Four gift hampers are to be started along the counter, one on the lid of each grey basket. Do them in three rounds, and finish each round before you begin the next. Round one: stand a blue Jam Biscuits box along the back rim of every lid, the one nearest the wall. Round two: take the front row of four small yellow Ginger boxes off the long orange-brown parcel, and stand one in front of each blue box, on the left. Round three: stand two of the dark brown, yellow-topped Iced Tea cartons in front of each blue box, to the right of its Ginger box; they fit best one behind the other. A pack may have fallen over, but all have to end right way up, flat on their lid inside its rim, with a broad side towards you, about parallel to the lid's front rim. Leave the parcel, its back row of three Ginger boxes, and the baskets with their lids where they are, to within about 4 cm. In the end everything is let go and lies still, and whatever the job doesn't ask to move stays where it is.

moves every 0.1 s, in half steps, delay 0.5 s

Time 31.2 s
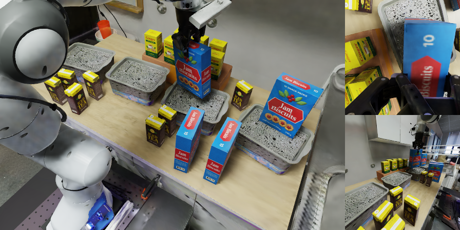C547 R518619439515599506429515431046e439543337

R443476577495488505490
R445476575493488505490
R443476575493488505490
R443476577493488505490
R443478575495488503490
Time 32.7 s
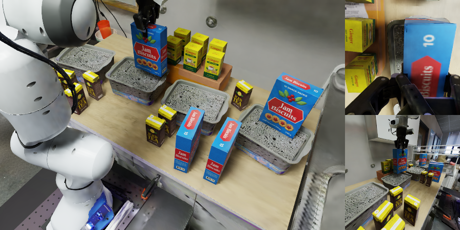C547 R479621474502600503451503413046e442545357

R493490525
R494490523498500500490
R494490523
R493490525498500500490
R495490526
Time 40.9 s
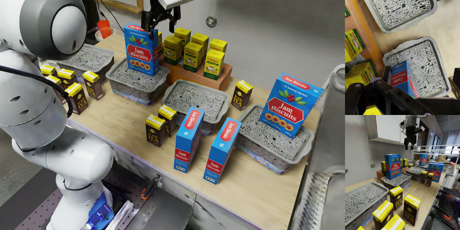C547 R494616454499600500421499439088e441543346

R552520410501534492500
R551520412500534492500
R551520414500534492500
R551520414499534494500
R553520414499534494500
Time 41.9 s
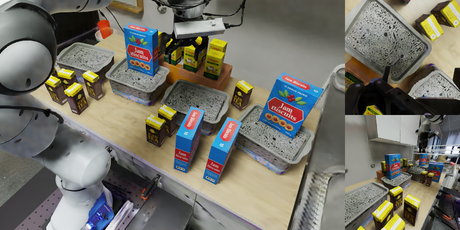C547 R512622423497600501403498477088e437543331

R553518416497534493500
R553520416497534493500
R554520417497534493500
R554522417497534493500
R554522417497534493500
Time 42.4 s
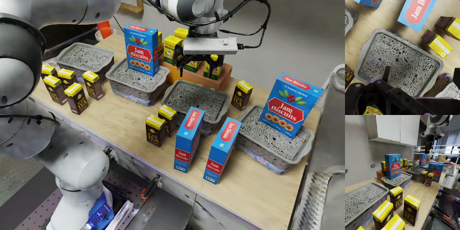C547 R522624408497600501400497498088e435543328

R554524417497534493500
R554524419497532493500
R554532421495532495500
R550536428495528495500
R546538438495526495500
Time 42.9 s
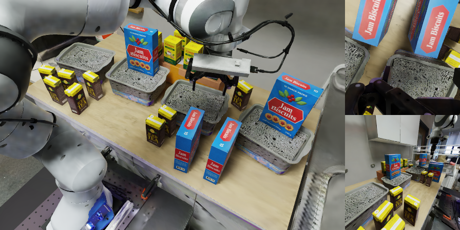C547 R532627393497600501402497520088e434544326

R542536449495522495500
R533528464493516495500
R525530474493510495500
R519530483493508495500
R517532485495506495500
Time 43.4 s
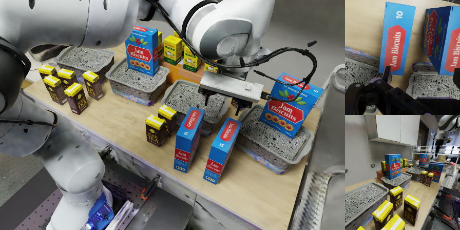C547 R540631378498600503408497538088e434544325

R515530487495504495500
R515528485495504495500
R513528486495504495500
R513528486495504495500
R512524488495504495500
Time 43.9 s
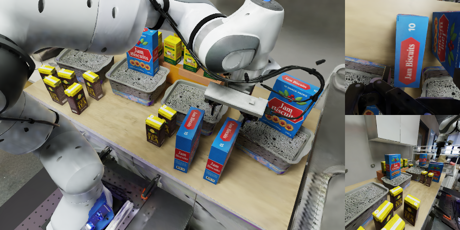C547 R544636373498600502411497546088e436544327

R512518490495502495500
R512512492495502495500
R510510492495500495500
R510508492495500495500
R510508492495500495500
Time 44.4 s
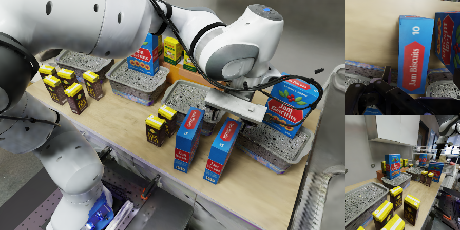C547 R545639372498600502412497548088e437543327

R507508493494502497500
R505506497
R502502498
hold
hold
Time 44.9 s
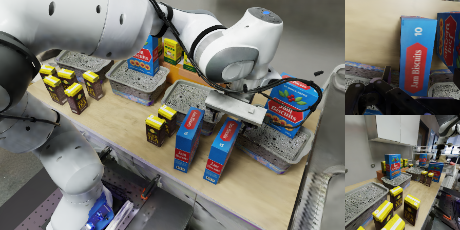C547 R545641371499600502412498548088e437543328

hold
hold
hold
hold
hold
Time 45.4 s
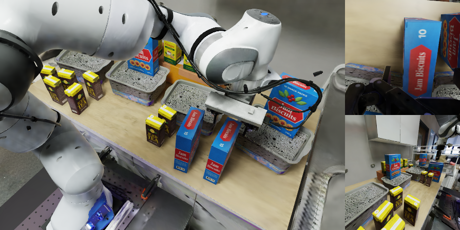C547 R546642370500600500413500549088e438543328

hold
R500508502
R500520500
R500536500
R498550498
R498560498
R499562496
R501558494
R501550494
R501534494
R499522496
R499512496504500501460
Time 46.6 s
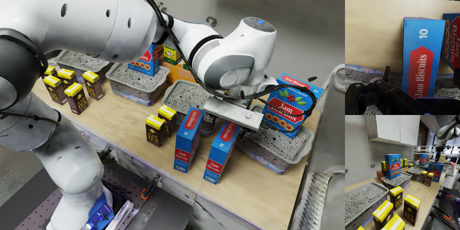C547 R546647371500600499412500548088e439543329

R499506496504500501460
R499506496504500501460
R498506498504500501460
R498504500504500501460
R498504502502498500460
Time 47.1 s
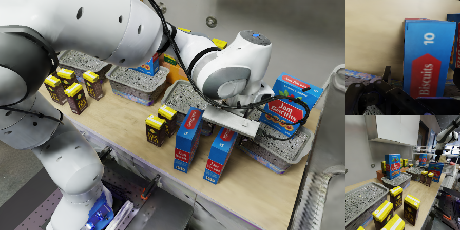C547 R546654371500600498413501548087e442543331

R496504501502498500460
R496504501502498500460
R496504501502498500460
R496504501
R496504501
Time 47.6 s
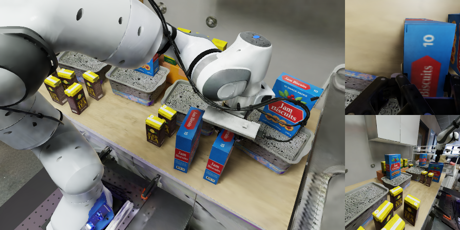C547 R546654370500600499413501549046e442543331

R496504501
R496504501
R496492501
R496480501
R495456503500504502490
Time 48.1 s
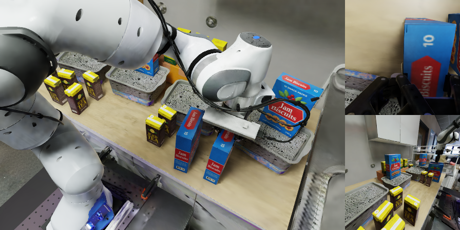C547 R546654370501600500413501549046e441543331

R495430505498510502490
R494388511494522499490
R494350519493534497490
R500328531489544492490
R504324533488552490490
R515348539488552488490
R524376543488552488490
R537410552490550488490
R543432561492548488490
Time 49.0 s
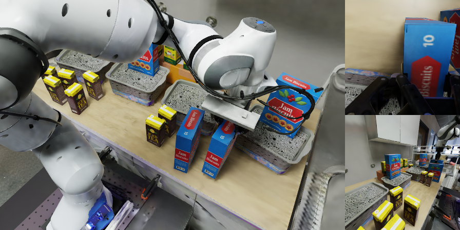C547 R545644372500600499417500556046e439543329

R547450572494548489490
R546460582496548491490
R536466590498550491490
R526470599499550494490
R511474604503552496490
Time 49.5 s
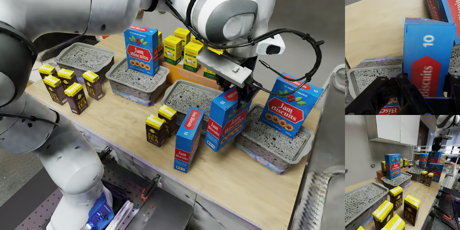C547 R547622382506600499437505577046e436543330

R498476606504552499490
R486478605504552501490
R477478601504552503490
R467480600503552505490
R459480596503550507490
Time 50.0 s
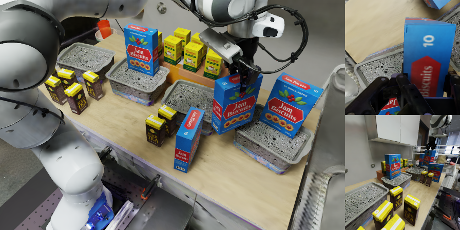C547 R552619396511599496460508591046e442543337

R456482593502550509490
R454484591502550509490
R452486591502552511490
R453488589500550510490
R465486567499538508490
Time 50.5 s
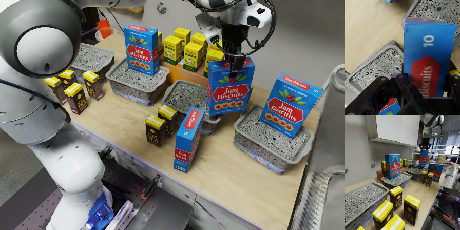C547 R549620414510600498489503599046e446543344

R468490561499534506490
R472492554499532506490
R470492551499530506490
R473490544499526506490
R476492538499522506490
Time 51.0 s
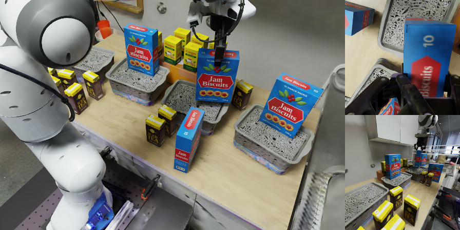C547 R540621429505600499516500599046e448544349

R481494533499518504490
R484496530499516504490
R485496528499514504490
R486496530500514502490
R486494530500512502490
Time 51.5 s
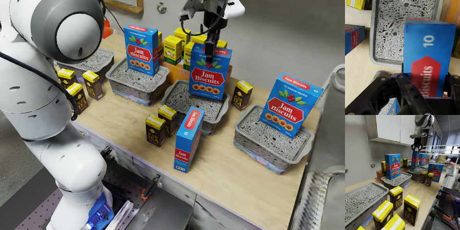C547 R536623437502600500531499595046e450545352

R488494530500512500490
R489492528500510500490
R492490523500510500490
R492486519500508500490
R493484517500506500490
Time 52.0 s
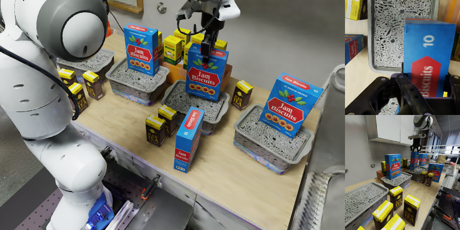C547 R534626440500600500537500593046e451545354

R493484517
R493484517
R495484515
R496488509
R498494502
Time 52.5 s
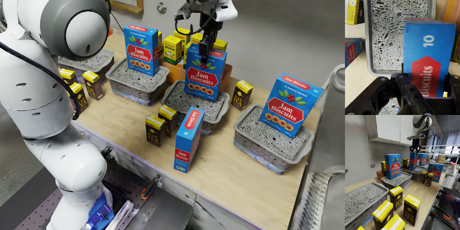C547 R533627441500600500540500592046e451546355

hold
R499500496
hold
hold
hold
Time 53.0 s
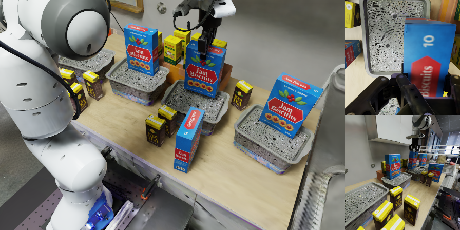C547 R533625444501600501542499591046e451546355

hold
hold
R500504502498500502490
R501508506496500501490
R501514506
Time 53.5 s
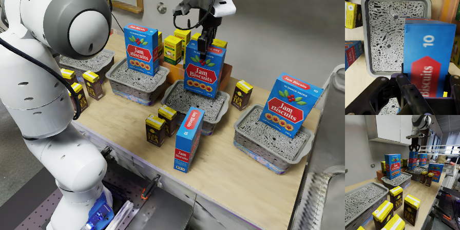C547 R532625444500600500542500591046e452546356

R503520507
R501522504
R499522504
R501522504
R501522504
R501518504
R501514504
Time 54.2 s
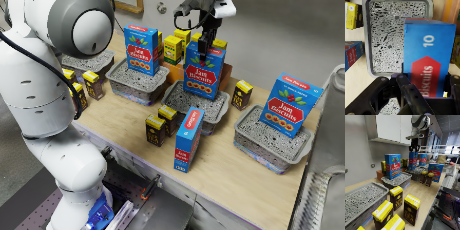C547 R532627444499600498542502591046e453546357

R499510504
R499508504
R498508502
R496504499
R497502495
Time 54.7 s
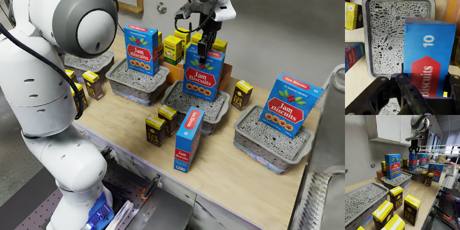C547 R532629444498600497542504591046e454547358

R499498494
R499498494
R499498494
R501498494
R501498496
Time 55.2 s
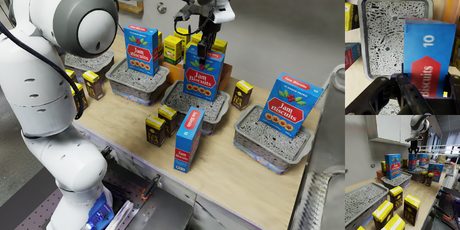C547 R533631445499600498542502591046e454547358

R503498496
hold
hold
hold
hold
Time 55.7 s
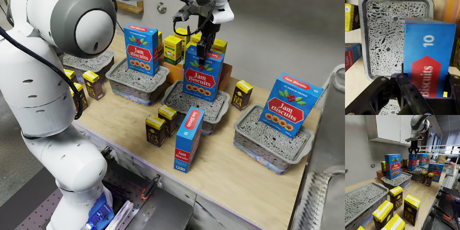C547 R532631445499600498542502591046e453546357

hold
R502500502500500500528
R502500502500500500528
R502500502500500500528
R502500500498500500520
R500502500498500502511
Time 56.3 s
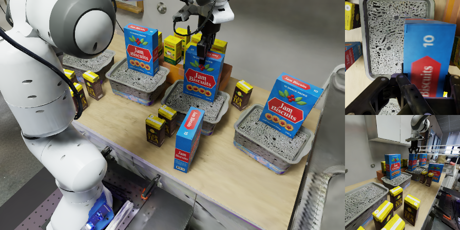C547 R532631444500600498542502591046e453546357

R500506502
R500506502
R500506502
R500506502
R500504502
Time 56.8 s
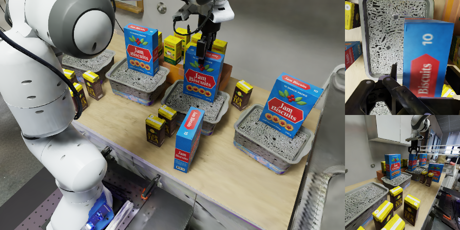C547 R532630444500600498542502591073e453546357

hold
hold
hold
R500486500
R500474500
R499452496502496500500
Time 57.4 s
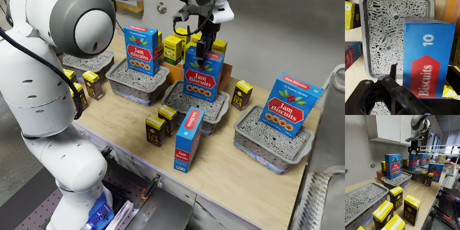C547 R532631444500600497542503591073e453546357

R498434491502492500500
R493424472504478501500
R489418453504464501500
R484436434504452503515
R483454419503446505515
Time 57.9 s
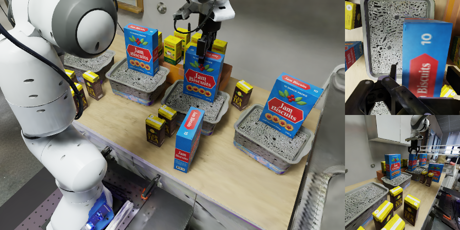C547 R533629444499600497542503591073e453547357

R480478411503444505512
R477498408503442507500
R473512407503440507500
R471520407503440507500
R471524407503440505500
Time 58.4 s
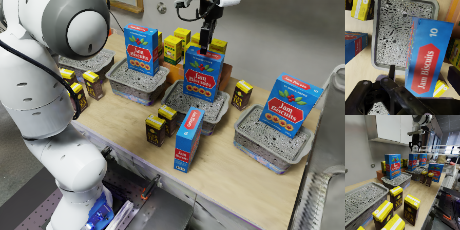C547 R532617440499600497527503596081e451545354

R471528405501440504500
R471530405501440504500
R471532407502440502500
R472534409504440503500
R472534411504440503500
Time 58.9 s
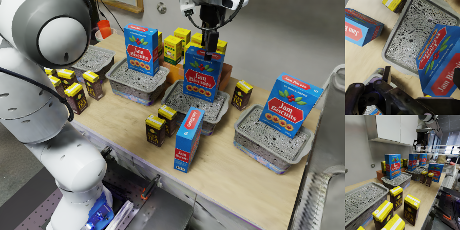C547 R529615427496600495494504600088e446544347

R474536414506440503500
R475536416506440501500
R477540416506440501500
R477542416506438501500
R475546418506438501500
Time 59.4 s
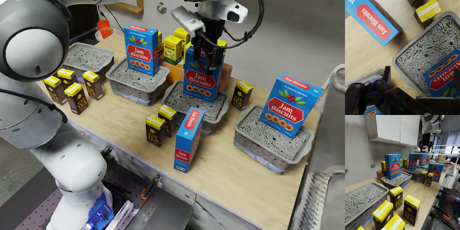C547 R526619412493599491460505591088e441543339

R474548420506438501500
R475552428508442501500
R477552439508448501500
R479548449508454500500
R482538466509466498500
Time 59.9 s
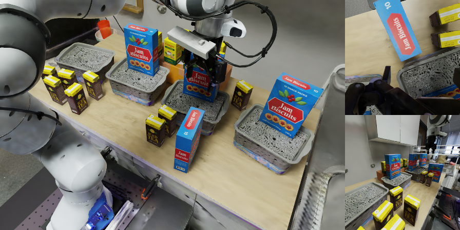C547 R523625397492599487431503572088e435543331

R485536481509474498500
R488534490509480496500
R491534494507484495500
R493534495507486495500
R493532497507486497500
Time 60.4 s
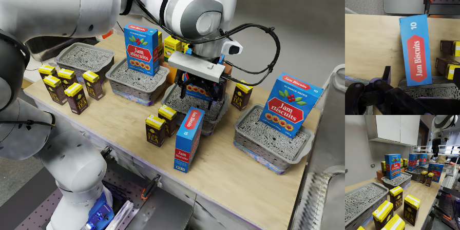C547 R520632384492598484413500549088e431544325

R493530497509488498500
R494528497509488498500
R494526497509488496500
R494520497507490495500
R494516499507490495500
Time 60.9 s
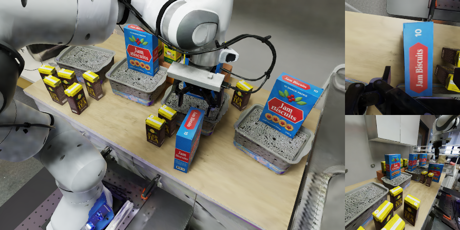C547 R519637382493598484410500543088e430545323

R494512501509492496500
R495510503509492496500
R495508503509492496500
R495508503509492498500
R494506501507494497500
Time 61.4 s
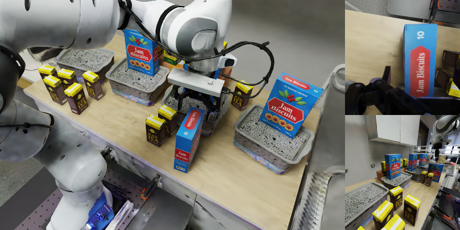C547 R519640381492598484409500541088e430545322

R494504499504496499500
hold
hold
hold
hold
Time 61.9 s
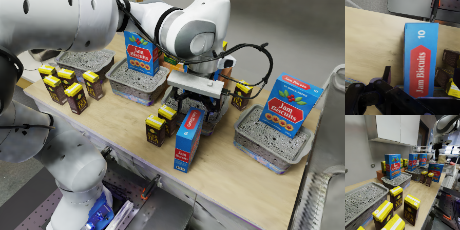C547 R519641381494599486408500539088e430545321

R504500501
R504500501
R504500501
R504500501
R504500501
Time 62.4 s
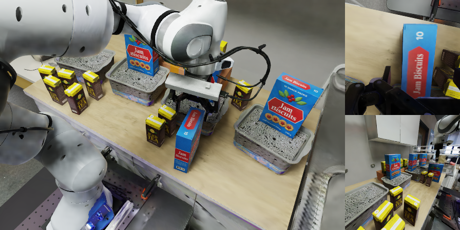C547 R518641381495599487407500537088e428545319

R504500501
R504500501
R504500501
R504498501
R504498501
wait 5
R496510497
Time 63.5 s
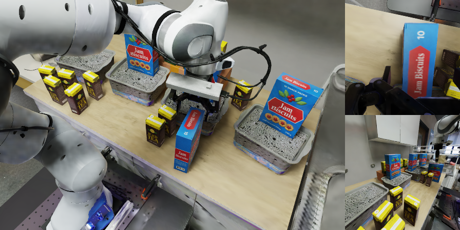C547 R518641381494599487407500537088e429545320

R496522497
R496538497
R496552499
R496560499
R496564499
R496558497
R496552497
R496536497
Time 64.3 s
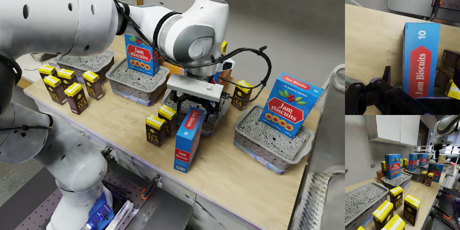C547 R519643381494599487407499537088e430545321

R496522499
R496512499501502496460
R496508499503502496460
R494506497500502498460
R494504497500502498460
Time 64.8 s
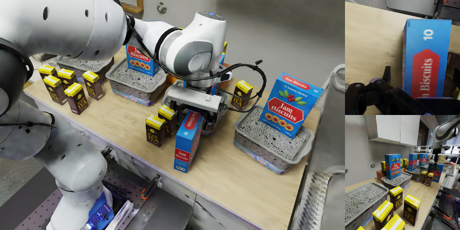C547 R519653381493599486407499537088e432544323

R496500497500502498460
R498496498502500498460
R496498497502500500460
R498498498500500500460
R498498498500500500460
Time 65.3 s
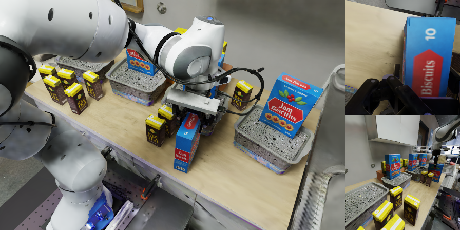C547 R519655381494599486407500537059e433544324

R500498498500500500460
R500498498
R500498500
R500500500
hold
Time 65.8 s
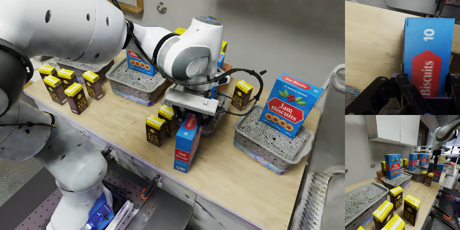C547 R518655381495599487407500537046e432544323

R500488500
R500476500
R495450503498504500490
R490426508496508497490
R478392520493516495490
R468366531491522492490
R458354541490528490490
R452352548488534488490
R442360560490538488490
R435368573490540490490
R434394577493536495490
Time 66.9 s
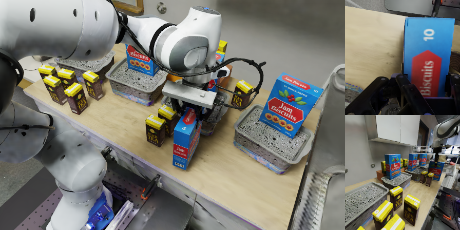C547 R516647382496599485409503542046e429545321

R436414579496532497490
R436442581500530502490
R433460585499528504490
R431470587499526506490
R428478592500524508490
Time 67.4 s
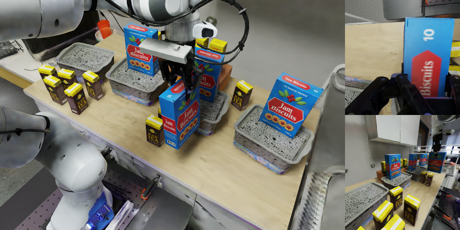C547 R508623389503598478421516559046e422546319

R425482596500524508490
R425484594502524509490
R423486593502522511490
R421488593502522511490
R420488591502522511490
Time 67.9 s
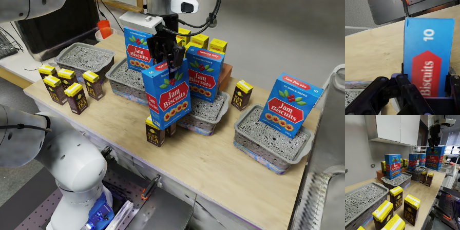C547 R497614401503597478435519573046e421546322

R417490592500522510490
R417490592500522510490
R417490592502522511490
R417490592502522511490
R415492594502522511490
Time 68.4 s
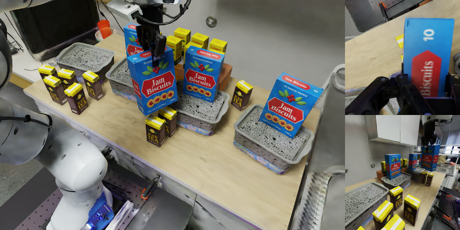C547 R485613414500598480447517583046e422545326

R417492594502520511490
R417494596502520511490
R416494598504520511490
R418494600504522511490
R416494600504522511490
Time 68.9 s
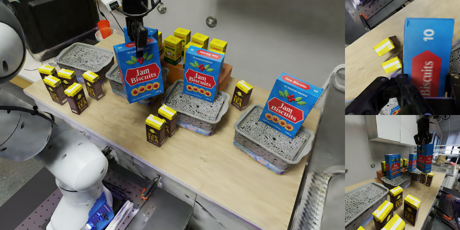C547 R472613427497598482460515590046e424544331

R416494600504522509490
R414494600504522511490
R412494599504520511490
R412496599504522511490
R412496599504520511490
